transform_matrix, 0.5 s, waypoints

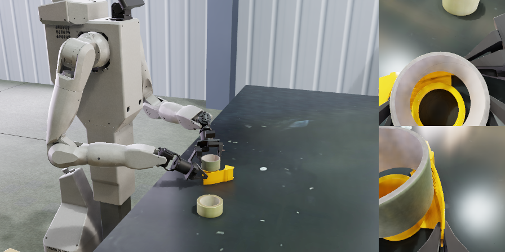R 503 -76 41, 75 43 -51, 49 -87 -1, 3. L 506 -5 88, 35 -69 -63, -89 -46 0, 84. Camera 982 -1669 885, -31 89 -34, 94 33 0
right matrix: 0.444 0.492 0.749 0.503 0.242 -0.871 0.428 -0.076 0.863 -0.009 -0.506 0.041; gripper: 0.003
left matrix: 0.292 -0.888 0.355 0.506 -0.562 -0.459 -0.688 -0.005 0.774 0.001 -0.633 0.088; gripper: 0.084

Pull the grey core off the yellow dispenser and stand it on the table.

right matrix: 0.444 0.491 0.749 0.503 0.242 -0.871 0.428 -0.076 0.863 -0.009 -0.506 0.041; gripper: 0.000
left matrix: 0.191 -0.951 0.245 0.502 -0.603 -0.310 -0.735 0.118 0.775 -0.007 -0.632 0.096; gripper: 0.070
